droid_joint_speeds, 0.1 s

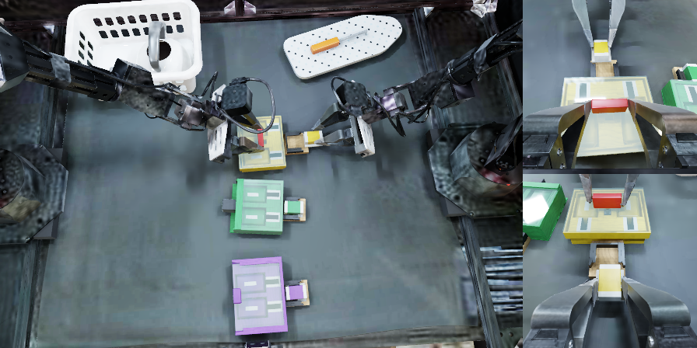R joints -36 7 67 -48 -43 16, 94 -147 34, -4 81 -58, 100 3 -1, 23. L joints 19 20 33 57 -22 -45, 86 -23 48, -8 -78 -62, -100 5 6, 38. Camera -279 -7 831, 34 -2 -94, -6 -100 0

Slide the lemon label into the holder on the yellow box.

[0.01, -0.02, 0.01, 0.01, 0.01, 0.00, 1.00, 0.00, 0.00, 0.00, 0.00, 0.00, 0.00, 1.00]
